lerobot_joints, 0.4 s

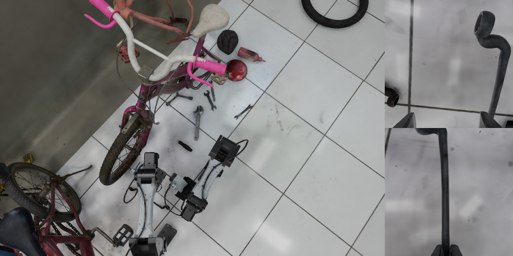R joints 95 73 40 -65 47 97, 109 -62 114, 74 -1 -68, 1 -100 3, 5. L joints -53 98 89 -82 1 -58, 181 -15 168, -2 1 -100, 9 -100 -1, 40. Camera 6 -77 1420, 15 -18 -97, -81 -59 -1
{"right_j1.pos": 95.1, "right_j2.pos": 72.6, "right_j3.pos": 40.3, "right_j4.pos": -64.5, "right_j5.pos": 47.3, "right_j6.pos": 97.2, "right_grip.pos": 5, "left_j1.pos": -53.1, "left_j2.pos": 98.2, "left_j3.pos": 88.7, "left_j4.pos": -81.6, "left_j5.pos": 0.7, "left_j6.pos": -58.4, "left_grip.pos": 41}

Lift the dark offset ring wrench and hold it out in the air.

{"right_j1.pos": 94.9, "right_j2.pos": 76.4, "right_j3.pos": 44.9, "right_j4.pos": -60.0, "right_j5.pos": 48.2, "right_j6.pos": 91.1, "right_grip.pos": 0, "left_j1.pos": -53.1, "left_j2.pos": 98.2, "left_j3.pos": 88.7, "left_j4.pos": -81.6, "left_j5.pos": 0.7, "left_j6.pos": -58.4, "left_grip.pos": 41}
